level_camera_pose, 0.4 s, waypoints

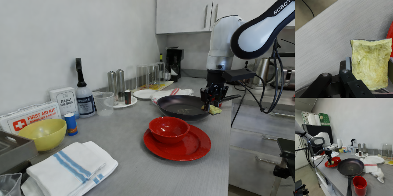R 268 249 583, -2 100 1, -90 -1 -44, 46. Camera 363, 0 32 95, 100 1 0
R567562396498600501410499456046

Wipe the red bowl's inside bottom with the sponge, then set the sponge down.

R552564393501600500420501440006
